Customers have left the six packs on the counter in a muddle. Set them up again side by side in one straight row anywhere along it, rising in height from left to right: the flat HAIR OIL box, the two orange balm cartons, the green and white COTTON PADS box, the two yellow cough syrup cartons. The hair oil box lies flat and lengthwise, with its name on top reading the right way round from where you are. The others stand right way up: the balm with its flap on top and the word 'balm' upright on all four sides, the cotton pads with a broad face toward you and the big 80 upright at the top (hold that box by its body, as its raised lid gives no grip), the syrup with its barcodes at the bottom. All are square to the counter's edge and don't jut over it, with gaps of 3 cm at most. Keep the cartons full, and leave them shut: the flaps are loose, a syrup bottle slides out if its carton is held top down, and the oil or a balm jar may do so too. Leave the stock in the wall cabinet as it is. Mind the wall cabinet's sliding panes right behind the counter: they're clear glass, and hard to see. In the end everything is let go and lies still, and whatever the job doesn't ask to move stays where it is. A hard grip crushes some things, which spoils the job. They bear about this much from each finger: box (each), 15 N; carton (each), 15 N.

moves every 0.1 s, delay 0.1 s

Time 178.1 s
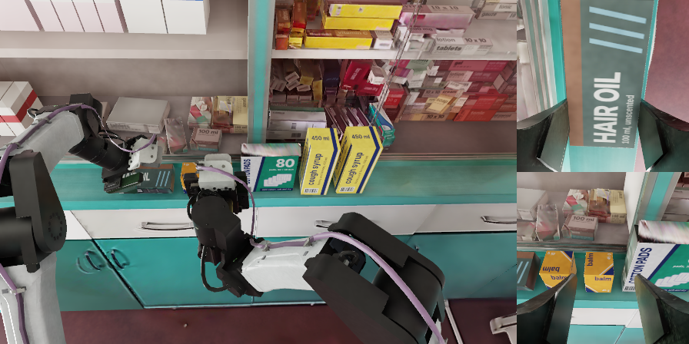C551 R483639360496500600600496504061 L429666376548584524506524403064

hold
L500501497
L500501497
L500501498
hold
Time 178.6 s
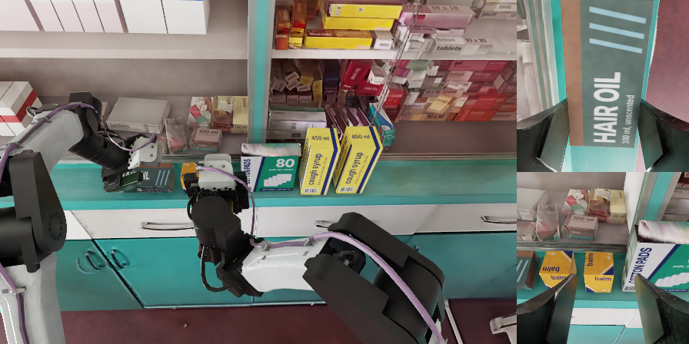C551 R483639360496500600600496504061 L429666376548584523506523403064

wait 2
L500504501
L502506502499500500500
L502509502
L501509502
L500505502
L499502502
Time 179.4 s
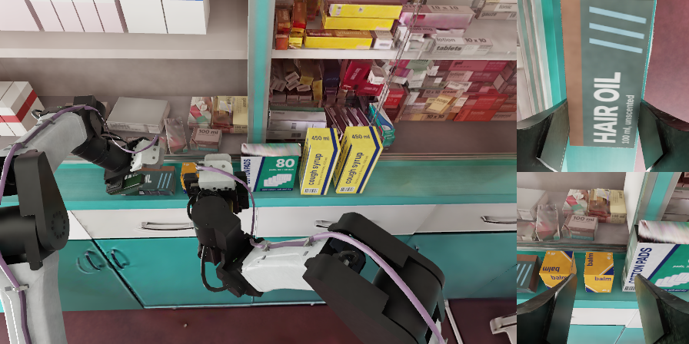C551 R483639360496500600600496504061 L430668376549585521506521402064

L499502503501500500522
L499502502501500500522
L499502502501500500516
L498502502
L498502502
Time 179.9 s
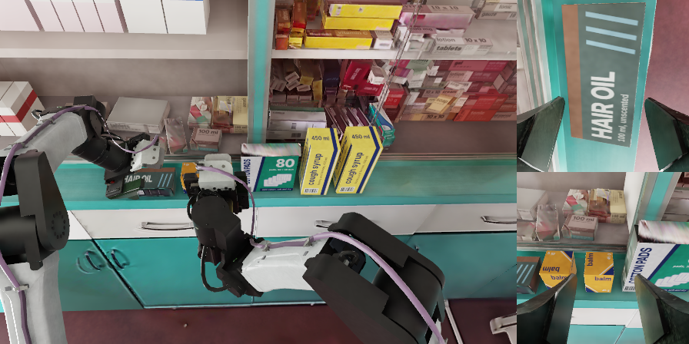C551 R483639360496500600600496504061 L430668376549584521506521402086

L498502502
L498493502502500501500
L499484501504500501500
L499472499506500502500
L500460497508500502500
L500455489507500502500
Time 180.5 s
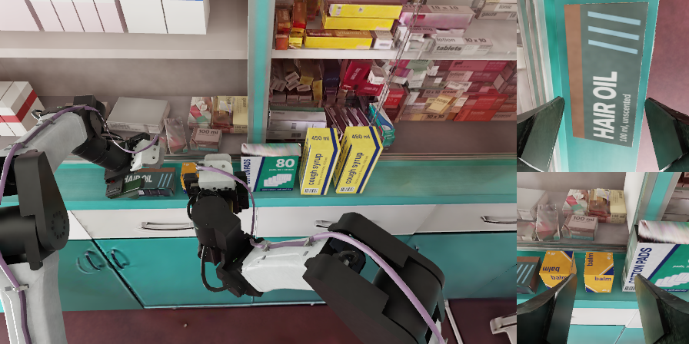C551 R483639360496500600600496504061 L430666375549584523506523403086

L500452484506500502500
L501462481503500501500
L502475478499500500500
L502485478496500500500
L502492482495500500500
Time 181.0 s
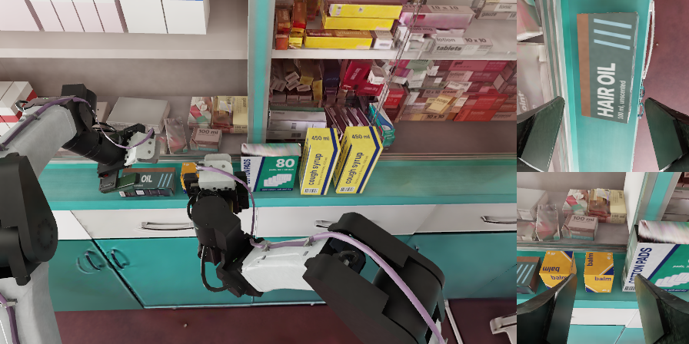C551 R483639360496500600600496504061 L431658372549584525505526404086

L501493487496499500500
L500495490497499500500
L500497492497499500500
L500500492496499500500
L500500492496499500500
L500499492496499500500
L499499493497499500500
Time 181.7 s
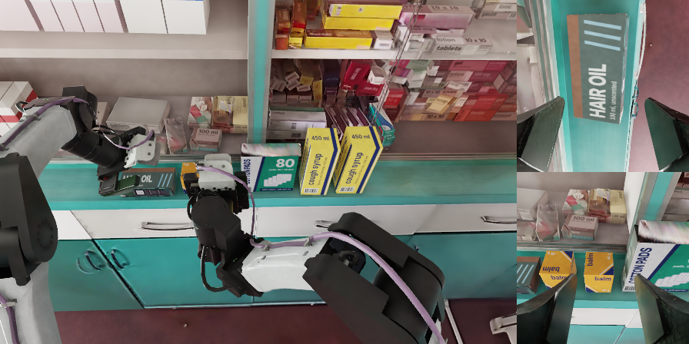C551 R483639360496500600600496504061 L431658371549584524505524403086

L499499493497499500500
L499499493497499500500
L500499493497499500500
L499499494
L499499496
L499498497
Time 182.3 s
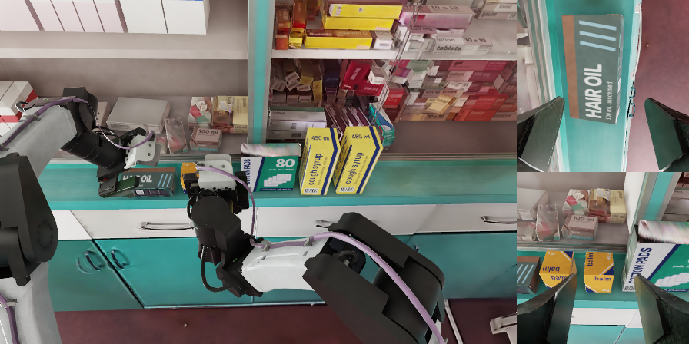C551 R483639360496500600600496504061 L431659370549584522505522403086

L499498499
L498498500
L498498501
L498498501
L498498501
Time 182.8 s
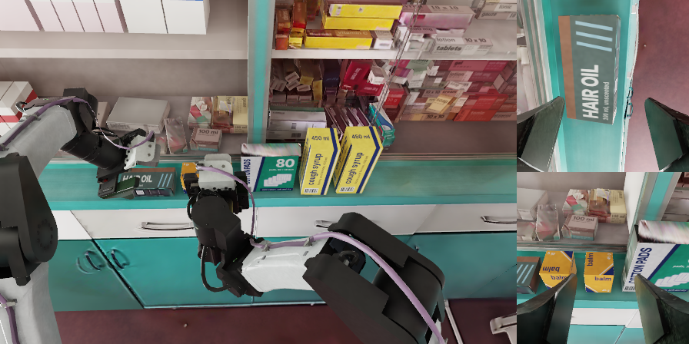C551 R483639360496500600600496504061 L431659369549584521505521402086

L498498501
L498498501
L498498501
L499498501
L499498501
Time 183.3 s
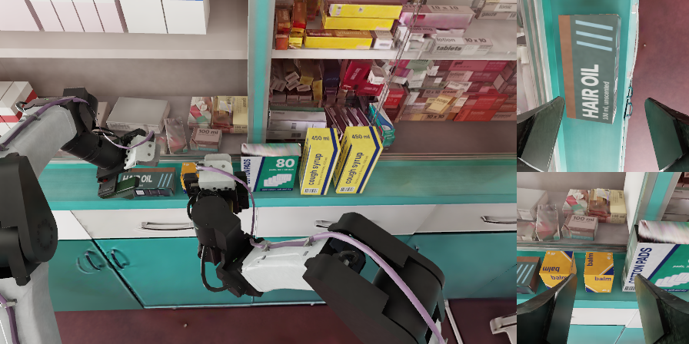C551 R483639360496500600600496504061 L431659370549585521505521402086

hold
hold
hold
hold
hold
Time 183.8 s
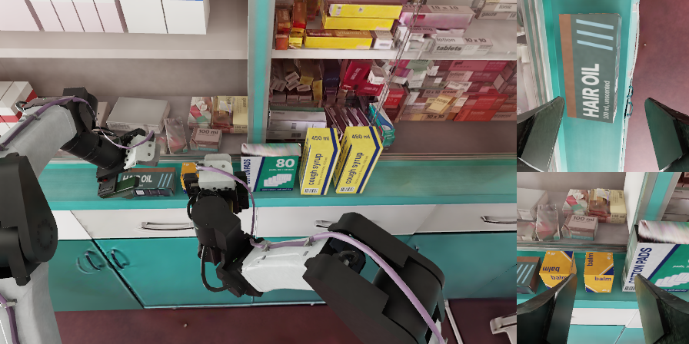C551 R483639360496500600600496504061 L431659370549585521505521402086

done
